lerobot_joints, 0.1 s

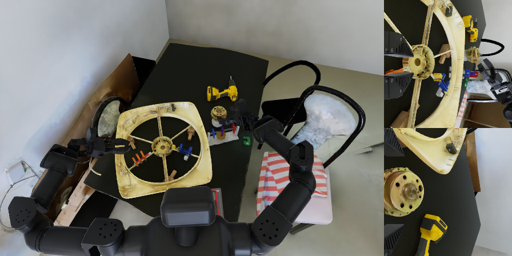R joints -87 -51 105 -72 -85 7 17, 715 -221 148, 68 54 -50, 62 -78 0, 104. L joints -70 84 -76 -91 61 4 -60, 484 304 202, 31 -81 -50, -93 -36 -1, 26. Camera -105 -22 1185, 57 -1 -82, -4 -100 -2
{"right_j1.pos": -87.4, "right_j2.pos": -51.3, "right_j3.pos": 104.6, "right_j4.pos": -71.9, "right_j5.pos": -85.2, "right_j6.pos": 7.3, "right_j7.pos": 16.8, "right_grip.pos": 96, "left_j1.pos": -70.1, "left_j2.pos": 83.6, "left_j3.pos": -76.2, "left_j4.pos": -90.9, "left_j5.pos": 61.1, "left_j6.pos": 4.1, "left_j7.pos": -60.0, "left_grip.pos": 25}

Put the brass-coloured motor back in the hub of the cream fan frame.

{"right_j1.pos": -87.3, "right_j2.pos": -50.6, "right_j3.pos": 104.6, "right_j4.pos": -71.0, "right_j5.pos": -85.3, "right_j6.pos": 7.3, "right_j7.pos": 17.0, "right_grip.pos": 96, "left_j1.pos": -70.1, "left_j2.pos": 83.5, "left_j3.pos": -76.2, "left_j4.pos": -90.9, "left_j5.pos": 61.0, "left_j6.pos": 4.5, "left_j7.pos": -60.0, "left_grip.pos": 25}
